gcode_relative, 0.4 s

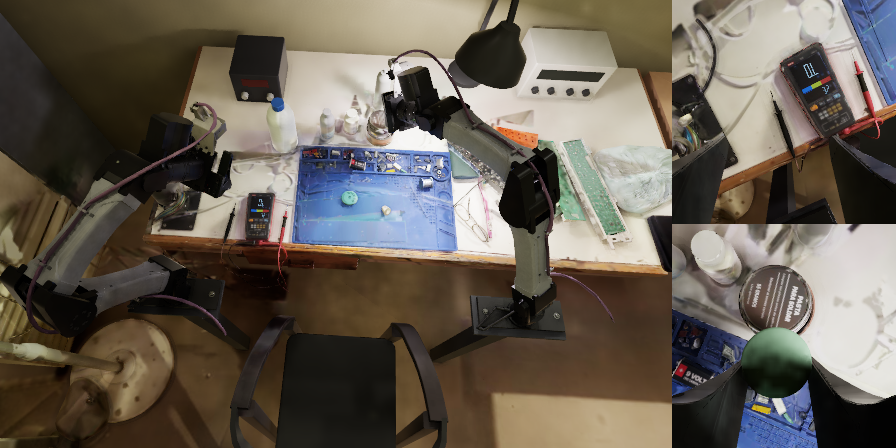R 478 -99 141, 69 30 -66, 41 -91 1, 43. L 224 324 212, 61 -28 -74, -42 -91 0, 75. Camera -238 25 984, 42 2 -91, 6 -100 1

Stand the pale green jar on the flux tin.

T1 G91 G1 X28.1 Y15.8 Z-12.8 A0.6 B-0.9 C-0.6 S32.2
